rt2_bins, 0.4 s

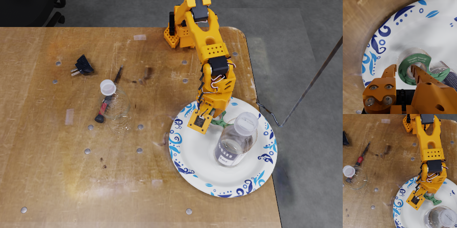R 258 53 45, 13 3 -99, 50 86 9, 20. Camera 545 -36 601, -45 0 -89, 0 100 0

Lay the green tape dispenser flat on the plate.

0 131 131 123 127 131 135 255
